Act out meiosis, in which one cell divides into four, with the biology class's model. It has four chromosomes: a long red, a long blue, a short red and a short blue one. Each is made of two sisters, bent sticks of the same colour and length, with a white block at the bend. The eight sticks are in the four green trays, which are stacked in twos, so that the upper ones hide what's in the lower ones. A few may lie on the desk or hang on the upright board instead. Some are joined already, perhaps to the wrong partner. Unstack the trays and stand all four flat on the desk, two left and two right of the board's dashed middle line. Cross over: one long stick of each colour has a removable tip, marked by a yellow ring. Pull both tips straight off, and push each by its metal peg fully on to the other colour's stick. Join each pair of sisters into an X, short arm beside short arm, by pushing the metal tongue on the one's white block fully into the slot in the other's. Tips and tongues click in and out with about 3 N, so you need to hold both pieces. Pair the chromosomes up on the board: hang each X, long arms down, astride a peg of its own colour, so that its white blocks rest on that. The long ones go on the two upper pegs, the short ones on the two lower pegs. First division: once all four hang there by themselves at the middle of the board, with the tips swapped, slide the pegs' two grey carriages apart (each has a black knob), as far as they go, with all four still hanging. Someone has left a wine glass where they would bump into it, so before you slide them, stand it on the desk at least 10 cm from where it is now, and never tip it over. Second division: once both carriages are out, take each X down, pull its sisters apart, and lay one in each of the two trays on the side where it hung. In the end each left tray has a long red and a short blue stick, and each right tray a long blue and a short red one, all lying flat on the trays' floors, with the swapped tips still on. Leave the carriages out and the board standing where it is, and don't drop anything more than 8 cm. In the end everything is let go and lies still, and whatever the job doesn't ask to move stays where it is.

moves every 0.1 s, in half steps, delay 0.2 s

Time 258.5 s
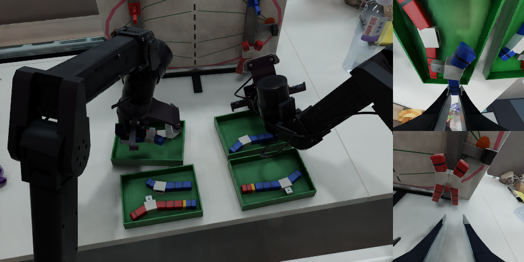C553 R539669418496532595597477512028 L461670371470595495508498400016

L494496499
L496498499
hold
hold
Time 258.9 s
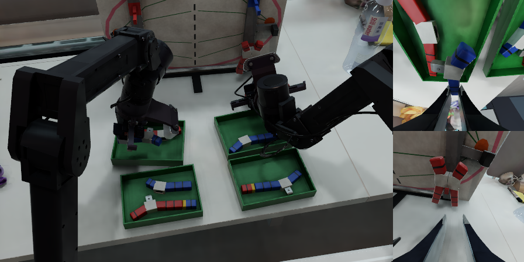C553 R539669418496532595597477512028 L460669370468594495507497400016

hold
R497502520502502502500 L500522500
R493502539503504505500 L502546500
R495506544 L502554502
R496508538 L501552504
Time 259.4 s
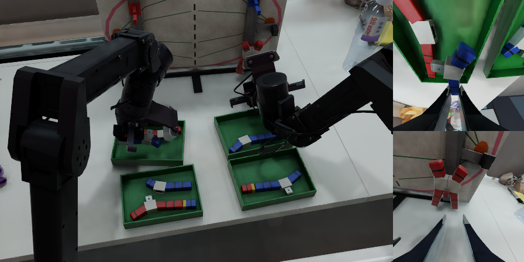C553 R539668422497530595597479510028 L460673370467594495507497400016

R495508532 L501530504
R495510530 L501512504
R497510518 L501502504502500500514
R497512504 L500502502502500500508
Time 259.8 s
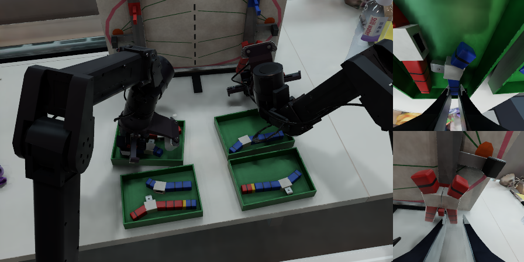C553 R538668429498529596598480508028 L460679370467594495507497400016

R498510498 L500502502500500500505
R498508498
R496508497
R498508498
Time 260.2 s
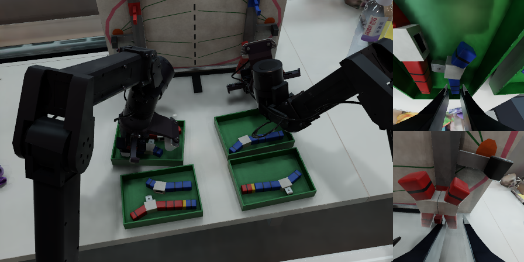C553 R538668430498530596598480508028 L460679370467594496507498400024

R498506498
R498504500
R498502500500500500471 L500468500
R498502500500500502471 L502436498
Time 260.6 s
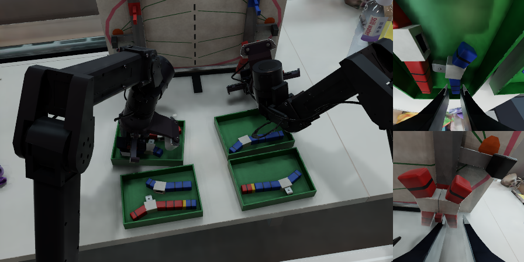C553 R538669430498530595597479509028 L460679370467594495507498400024

R500500500500500502485 L501440496
R500498500500500502485 L501460494
R500484500500502502485 L501484496
R500470500 L502492498
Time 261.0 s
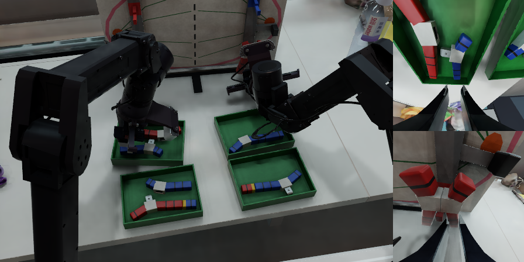C553 R538669430498531595597479509015 L460670371467594495507497400024

R500466500 L502496500
R502466502 L502496500
R502476502 L502496500
R502484502
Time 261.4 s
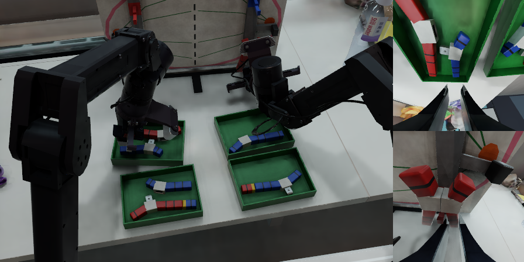C553 R538666429498532595597479509015 L460670371467594495507497400024

R502486502
R502484502
R502484502
R502484502
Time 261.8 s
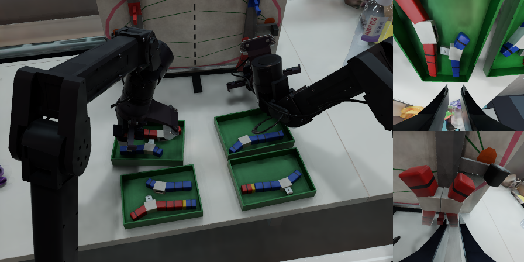C553 R538666429498532595597479510015 L460669371467594495507497400024

R502488502
R502492502
R500494502
R500496502
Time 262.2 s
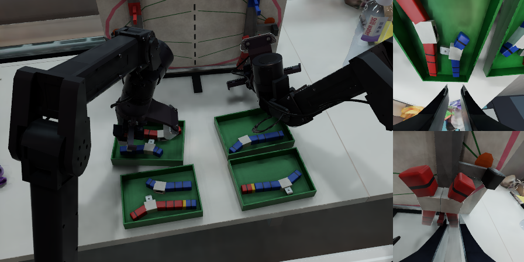C553 R538665429498532595597479509015 L460669371467594495507497400024

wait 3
R501498480500500498490 L531484495524472464505
R505500460499498496490 L562468492549446429505
R503502436497496495490 L583456500557438404500
R505506424495494495490 L586458509554442398500
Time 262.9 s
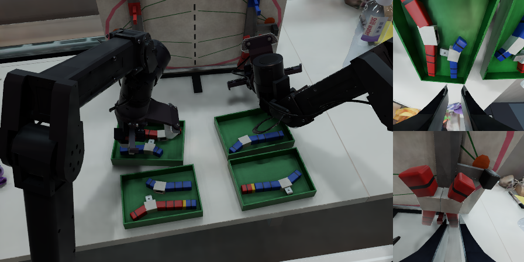C553 R538664426498531595597479508015 L465666368486599504523507403028

R484492416486462487490 L588458507543456394500
R466480413477430478490 L590450509539466391500
R444474411474402475490 L590444509533484392500
R439486404472390473490 L588438509528496395500
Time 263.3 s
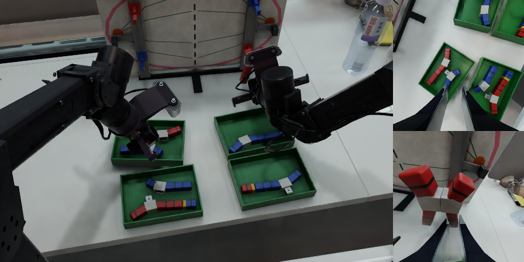C553 R536659412481537591592475529015 L480659366542584535558505419028

R437492396477384482490 L586434505525512401500
R435488392481384491490 L582432498522524406500
R436480390489386504490 L578432493520538420500
R440474386491386517490 L575432490520548432500
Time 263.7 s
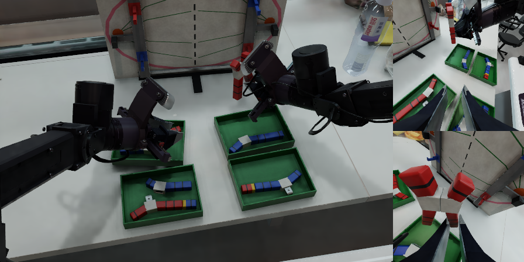C553 R525653396434550556551475582015 L496651365582538542552479417028

R447476394494398525490 L559444488518542452500
R454480401495412532490 L541456487513534470500
R472490428494442523490 L519472493511518486500
R486494453495466515490 L507488497507508493500
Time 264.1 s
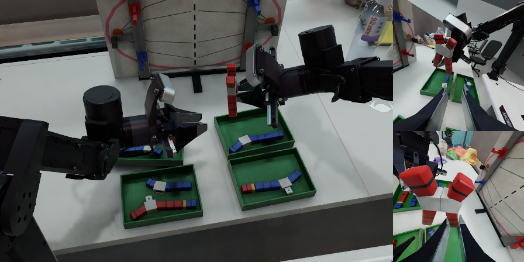C553 R515646380408539506497479598015 L508642363598505521521473406028

R494502475495482507490
R497506481493488505490
R499506484493492503490
R499506484494492501490
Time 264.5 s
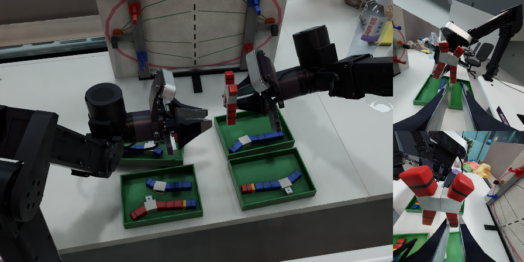C553 R513644376406533495487477597015 L508640363598502518518474405028

R501508484494492501490
R501508484492492501490
R500506488494494501490
R499504492
